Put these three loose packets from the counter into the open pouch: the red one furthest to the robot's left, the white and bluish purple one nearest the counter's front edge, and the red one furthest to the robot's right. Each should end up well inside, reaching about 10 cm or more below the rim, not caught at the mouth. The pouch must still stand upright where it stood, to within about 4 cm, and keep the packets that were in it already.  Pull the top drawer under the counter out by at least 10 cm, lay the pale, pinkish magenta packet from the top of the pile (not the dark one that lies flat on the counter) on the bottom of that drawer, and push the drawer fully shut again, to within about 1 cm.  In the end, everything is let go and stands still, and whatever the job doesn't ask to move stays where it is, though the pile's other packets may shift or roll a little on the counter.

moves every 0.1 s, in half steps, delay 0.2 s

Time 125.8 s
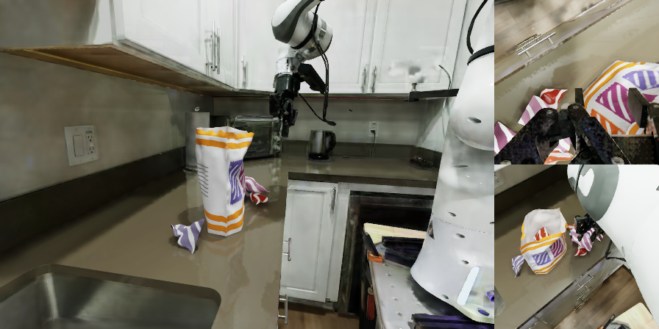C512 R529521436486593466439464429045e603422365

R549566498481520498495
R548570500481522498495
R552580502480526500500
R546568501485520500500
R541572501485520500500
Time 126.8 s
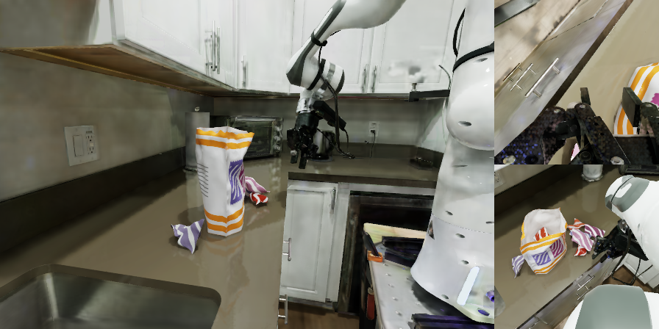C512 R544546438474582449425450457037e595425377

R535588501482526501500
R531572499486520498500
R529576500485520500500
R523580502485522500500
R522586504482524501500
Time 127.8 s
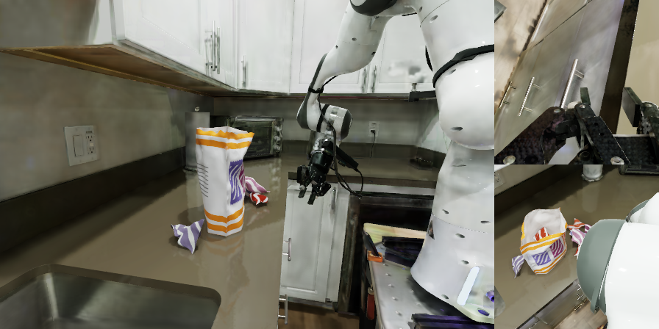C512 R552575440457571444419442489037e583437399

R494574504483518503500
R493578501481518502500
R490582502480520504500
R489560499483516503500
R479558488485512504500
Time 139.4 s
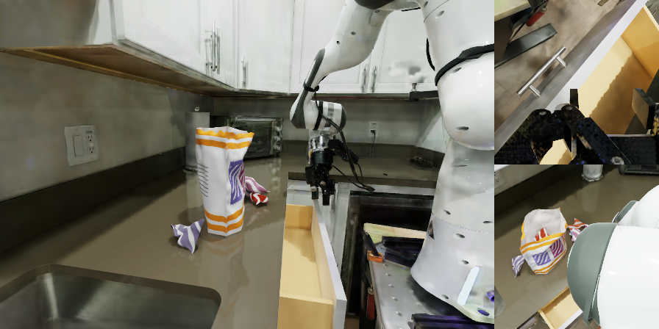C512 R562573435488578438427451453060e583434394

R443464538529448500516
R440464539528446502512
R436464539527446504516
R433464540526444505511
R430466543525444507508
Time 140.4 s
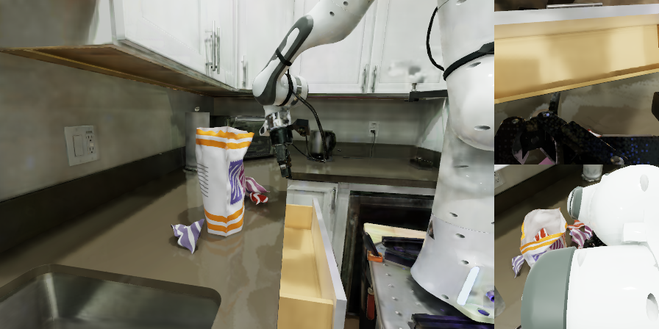C512 R536558446515593467472472408088e580430383

R415472542522442515500
R416474543522442515500
R438482533517454510500
R445488530513460510500
R450492528511462509500
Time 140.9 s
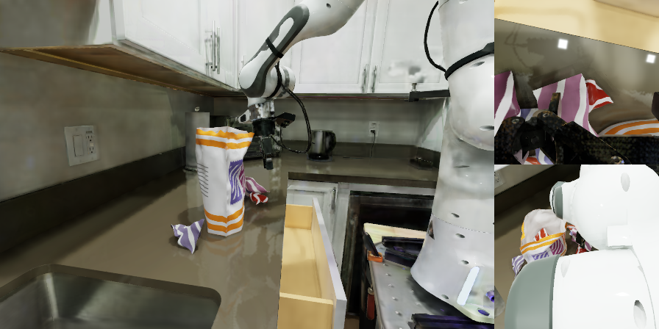C512 R521553452513598484503483401088e578430381

R452494528512464508500
R455496526510468507500
R464500521509474504500
R468504521507476503500
R471506520507478503500
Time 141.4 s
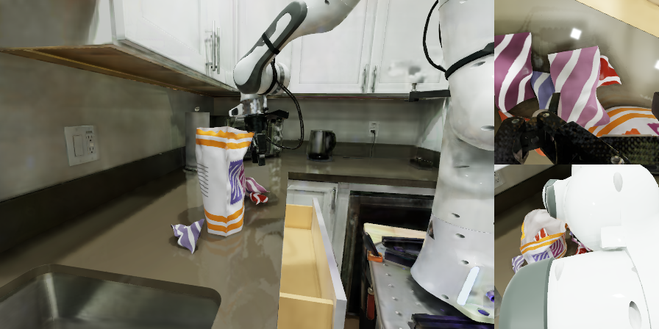C512 R513550455509599491519489402088e578430380

R471506520507478503500
R469506519507478503500
R469506519507478503500
R469506519507478503500
R474508519506482501500
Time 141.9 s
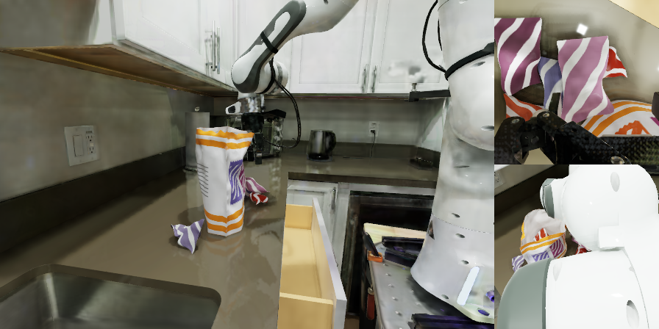C512 R510549456507600494526492404088e577430380

R480510515504484500500
R483510514504486500500
R485510513504488500500
R485510513504488500500
R488510512504488500500
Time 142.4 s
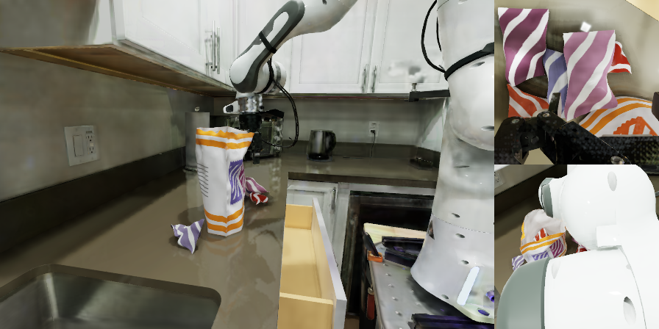C512 R508549457506600495530493405088e576431380

R489510510503490499500
R494506508503494499500
R497504505
hold
hold
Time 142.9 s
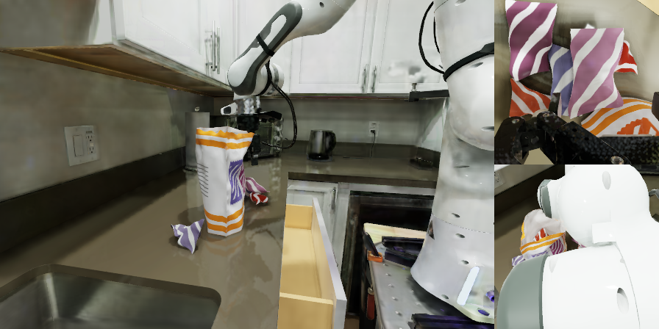C512 R506550458506600497534495406088e575431381

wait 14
R503522497
R506548496
R507570494
R507586494
R505584498
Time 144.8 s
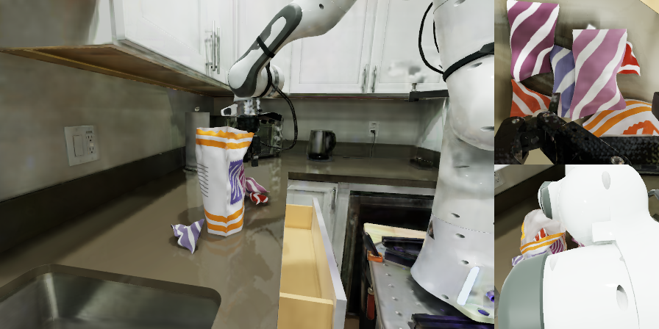C512 R507552459506600498535496406088e575432382

R503576499
R500560500
R498548499
R496540498
R496536498
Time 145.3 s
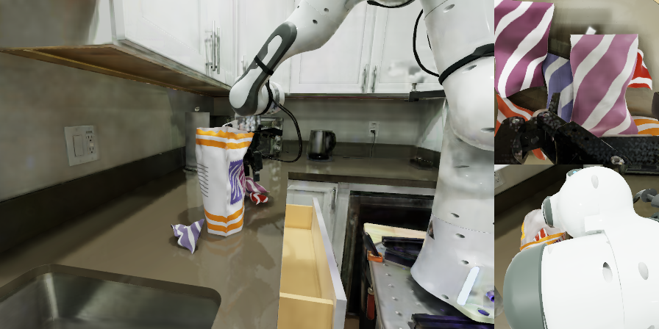C512 R508564458508600498535496406088e571435385

R496528498
R496520498
R495516496498500504460
R495512496498500504460
R497512497498500504460
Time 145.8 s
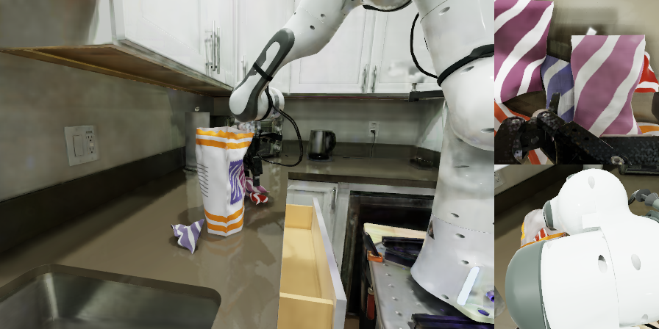C512 R508568458508600499535496406086e569436386

R497512497498500504460
R499512497499502502460
R499510497499502502460
R499510497498500499460
R501510498498500499460
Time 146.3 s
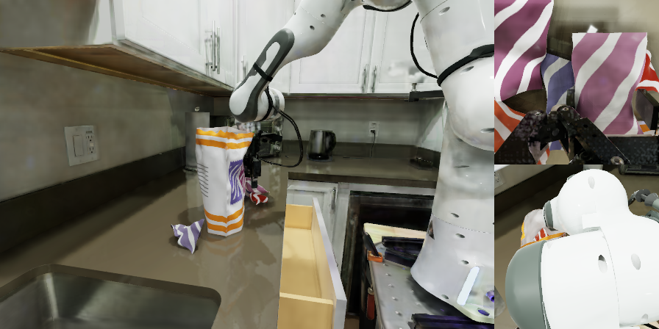C512 R508568458506600499535497406062e569436386

R501510498
R501510498
R501510498
R501508498
R500496500
R500484500
R500462500
R497440501
R497416501
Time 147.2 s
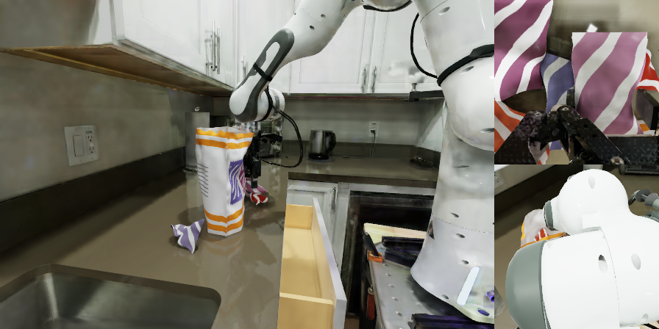C512 R507568458506600498535496406062e570436386

R497398501
R501412503
R504434502
R508458502
R510474502
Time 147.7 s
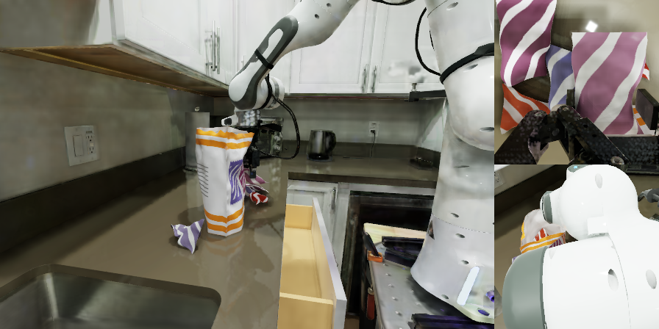C512 R506559458505600498535496406062e573433383

R509478504
R509478504
R506478505
R505480504
R503488503
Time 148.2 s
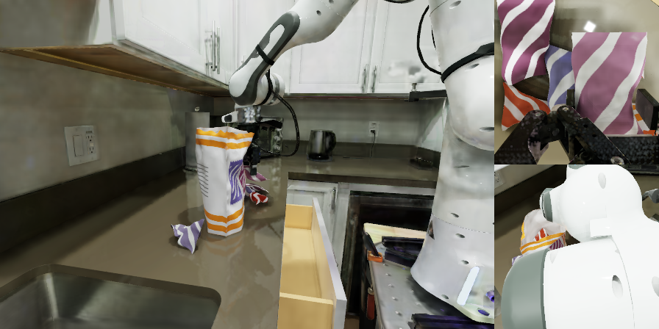C512 R507556458505600497535495406062e574433383

R500494500
hold
R499504497
hold
hold
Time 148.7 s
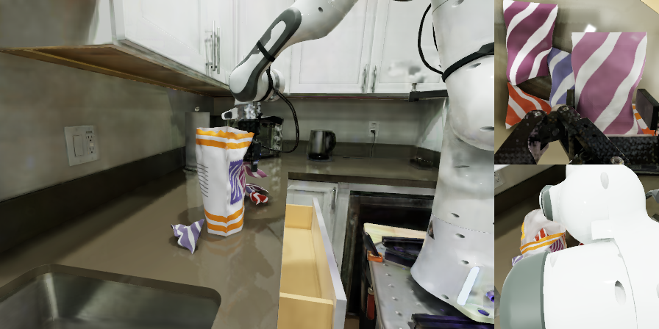C512 R507554458507600498535496407062e574432382

hold
hold
hold
hold
hold
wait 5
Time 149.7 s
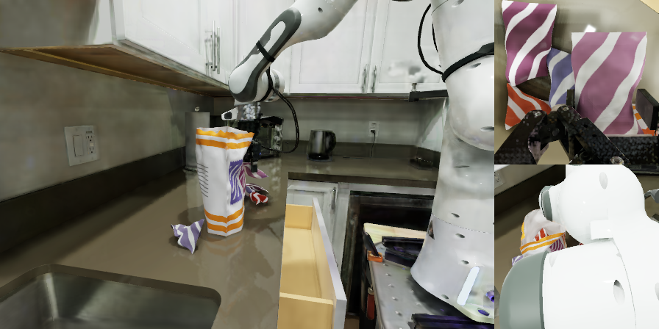C512 R507554458507600498535495406062e574432382

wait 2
R512500503496508505490
R526500505491516509490
R547500508484526517490
R562498509477534522490
R572494507474538528490
R577490505474538532490
R577486500475536535490
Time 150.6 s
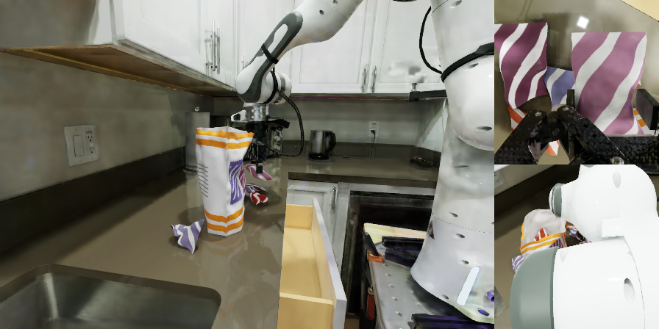C512 R514556460501600490521490403062e576432384

R574484497477536536490
R572484496478536538490
R572484496480536539490
R573486499483534541490
R574486501485534542490
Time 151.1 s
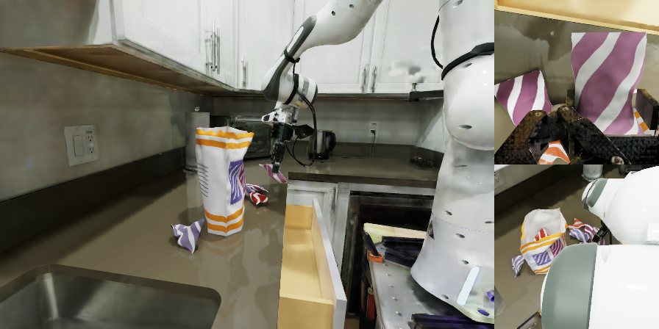C512 R529557463479595479498478403062e584430386

R573486503489534543490
R575484504491536544490
R576486506494536546490
R575488508498534547490
R563510507499528539490
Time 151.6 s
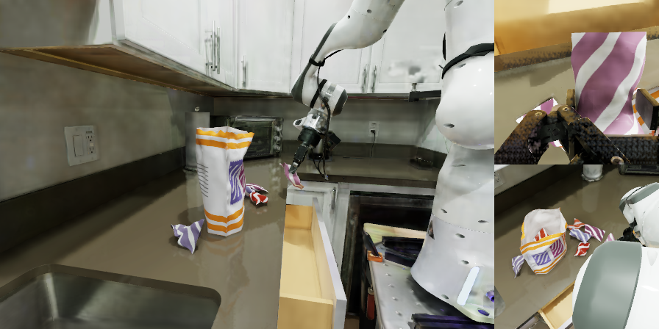C512 R545559465453586479481466408062e591428387

R549532507499522530490
R522558504500510515490
R502580505497502505490
R490566508
R484572515499496497490
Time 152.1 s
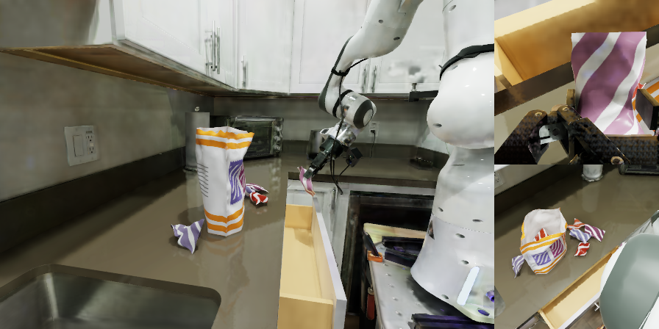C512 R557564465436576485472459413062e595430391

R484578521501496494490
R482586525501496489490
R483594523501496487490
R481596522502494486490
R481596522502496486490
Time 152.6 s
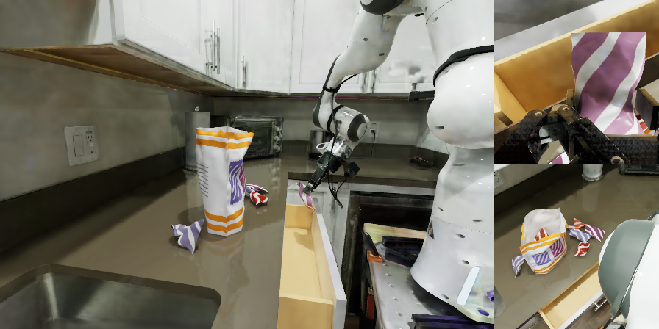C512 R557578463441578479472456414062e589436400

R478590523503496484490
R477584522503496479490
R475576521503496479490
R474570519504494478490
R477564516504494478490
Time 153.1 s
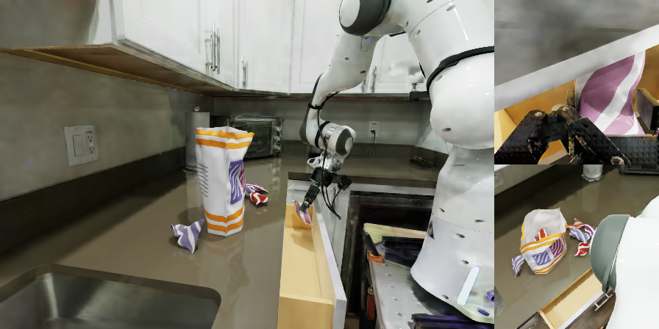C512 R555595462452584476471459413062e581444407

R480558515504494478490
R483550514503494479490
R485546513504494482490
R489532515503496488490
R491528516503498488490
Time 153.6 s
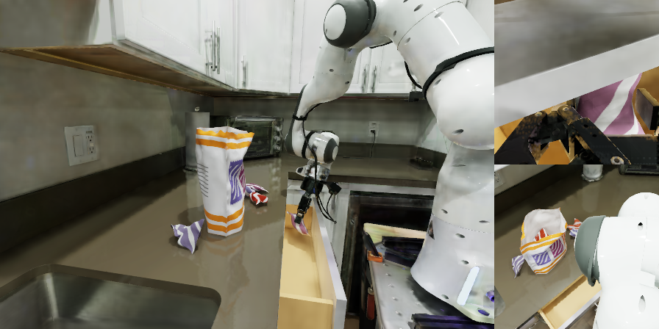C512 R552605462466590475470464412062e573450409

R492526516502498490490
R493520515503498493490
R491522514503498493490
R492522512504498491490
R492520512504498491490
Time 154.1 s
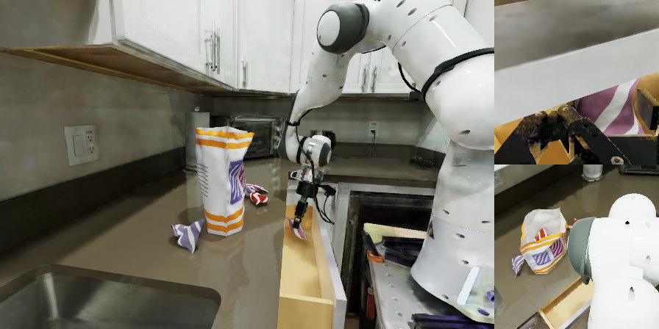C512 R551609461472593475470466411062e569453409

R492520512504498491490
R492522512504498491490
R493518515503498495490
R495514515
R497508516501500498518
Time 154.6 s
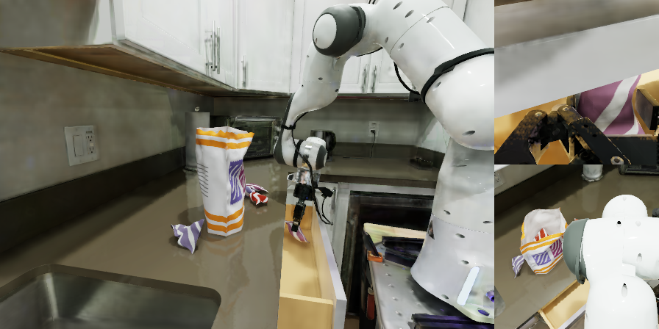C512 R550612461477594475470469410062e566455409

R500506515501500498518
R500504515503502499518
R499504513503502499512
R500504509
R500502504
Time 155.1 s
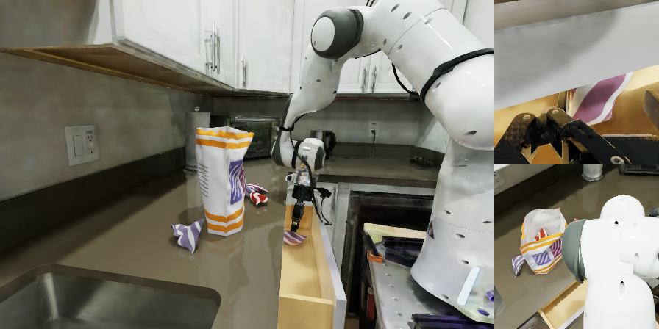C512 R549613462479595476470470409078e565456410

hold
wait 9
R503480499
R505462498
R512436497
R518414490500496500500
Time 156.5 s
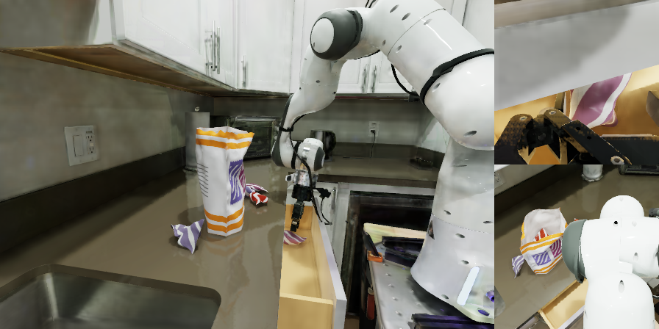C512 R550613463479595477469471409080e565456409

R525398479502494501500
R529392470502494501500
R535394461502494501500
R538398456500494500500
R541410455499492502500
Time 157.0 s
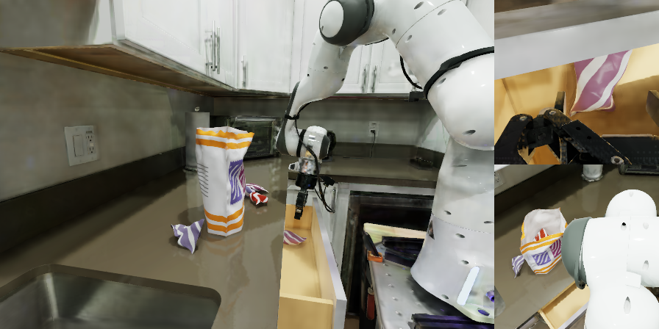C512 R554601467480596480470475408080e570448405

R541420455499492502500
R542434456498494504500
R544444457498494504500
R547454456498492504500
R550462459497490505500
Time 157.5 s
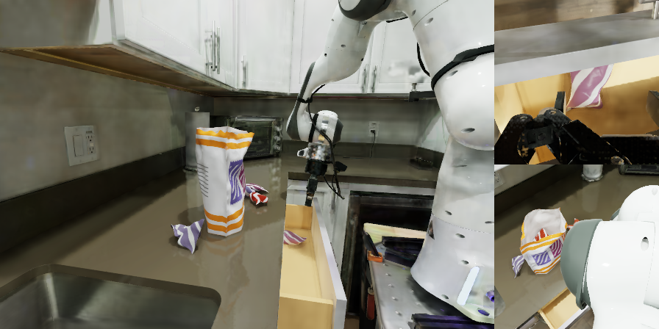C512 R562588465481597482472477407080e577438397

R550474459496490505500
R551482462495490506500
R549494465494488508500
R546500468494488508500
R540508470494488508500
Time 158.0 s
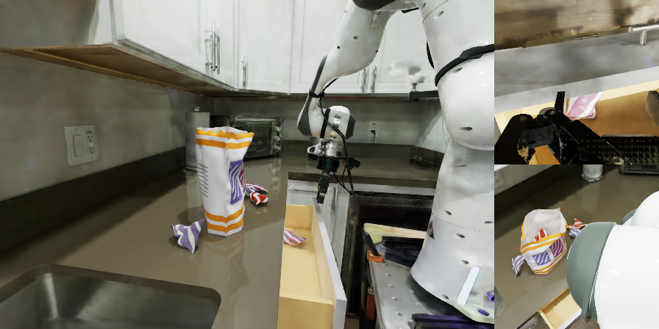C512 R572585462481597482474477406080e582434395

R534516474492488507500
R524528476491488509500
R518536480491486509500
R509544484491488509500
R500548491491488509500
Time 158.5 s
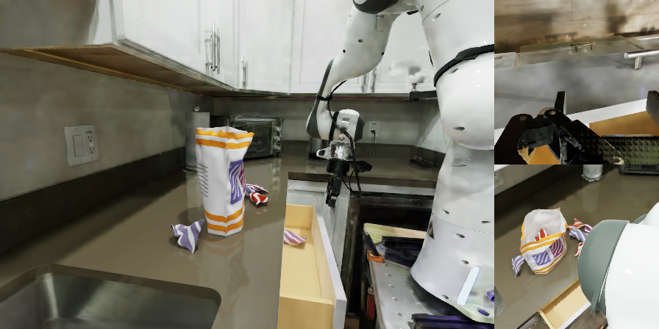C512 R580588458480596478479474406080e584435397

R487548499491488509500
R479548502493490510500
R468542507495492511500
R459536508497494512500
R454526510497494512500
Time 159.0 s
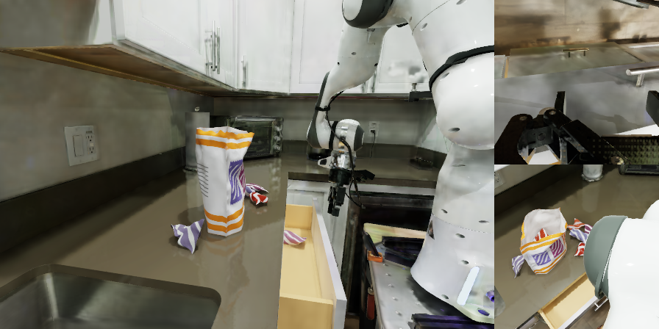C512 R582596457480594473485470406080e582440403

R451518511498496514500
R451512511500496515500
R452506509500498515500
R445502510500498520500
R431500512502498525500
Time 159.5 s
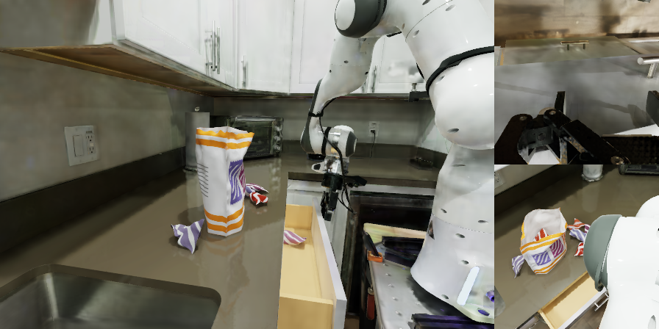C512 R575601458478594473487469406080e579444407

R407498516502496529500
R390496520505494533500
R378496521504494535500
R375494522504494535500
R402494517503494528500
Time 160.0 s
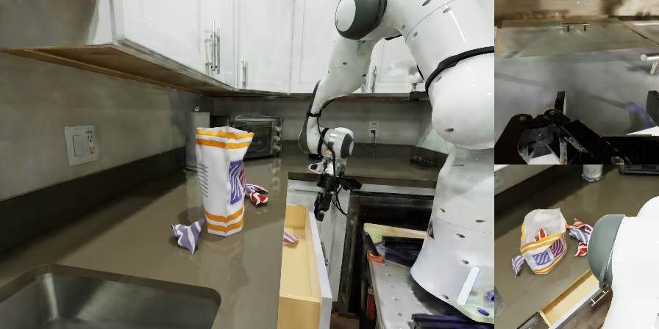C512 R567601460468591475489470405080e580445408

R412492514501494522500
R424492511501496518500
R436492510501496516500
R440494510500498513500
R443492509500496513500
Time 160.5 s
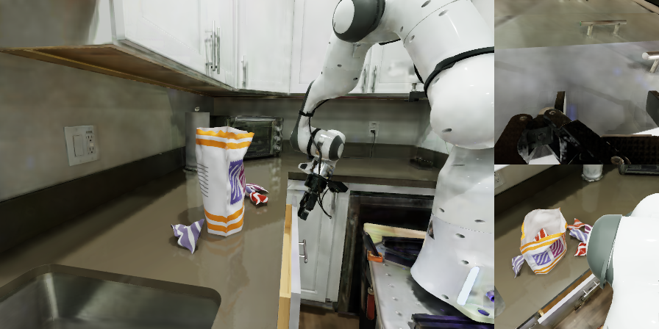C512 R553601462460588476493470405080e579447410

R448492507501496512500
R448492507499498511500
R450492508499498511500
R453494507499498511500
R454494505500498509500
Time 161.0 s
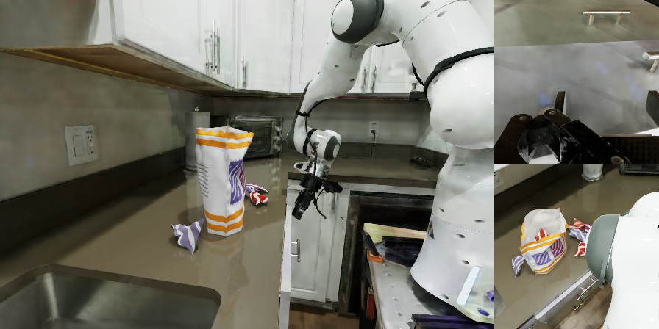C512 R549601463458588476494471405080e578448410

R453494507498500508500
R453494507498500508500
R453494507498500508500
R455494506498500508500
R461494504498500508500
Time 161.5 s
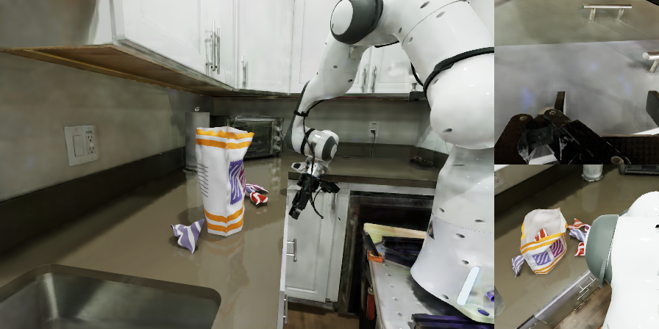C512 R546601464458587476495471404080e578448410

R465494504499500506500
R468494503499500506500
R468494503499500506500
R468494503499500506500
R470494504499498506500
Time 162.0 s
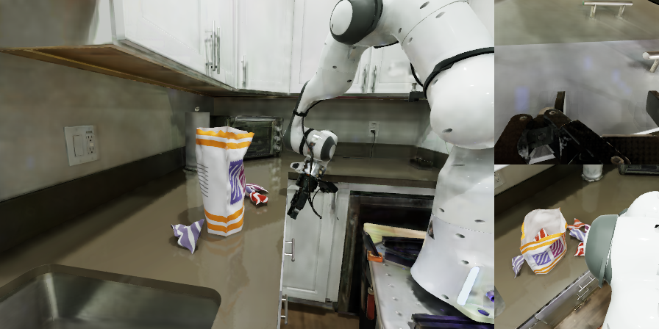C512 R545601464457587476495471404080e577448410

R475494502
R482496501
R489498499
R489498499
R513488495501500498505
